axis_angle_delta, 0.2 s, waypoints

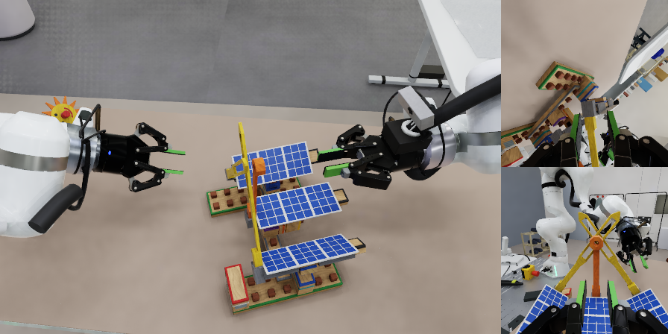R 442 -130 231, -31 95 1, 95 31 2, 30. L 497 166 140, 34 -79 -51, 80 -4 60, 36. Camera 7 -29 738, 63 5 -77, 8 -100 0

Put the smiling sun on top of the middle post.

right position: 0.0 0.1 0.0; gripper: 3.1
left position: 5.1 7.4 -0.7; rotation: 0.88 0.21 -0.42 23.5; gripper: 3.7
